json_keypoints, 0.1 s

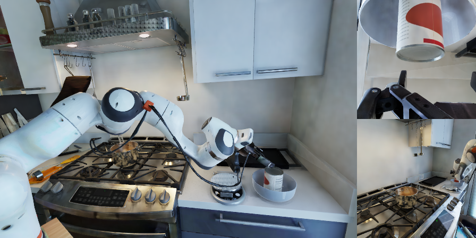R 794 -417 150, 53 -60 -60, 76 65 1, 88. Camera -2 -563 566, 75 61 -25, 61 -79 -7
{"arm": {"points": [730.8, -345.1, 222.3, 753.4, -452.6, 150.0, 834.7, -382.2, 150.8]}}

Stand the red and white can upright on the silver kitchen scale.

{"arm": {"points": [705.2, -291.9, 256.1, 722.5, -398.0, 180.2, 805.9, -329.3, 180.1]}}
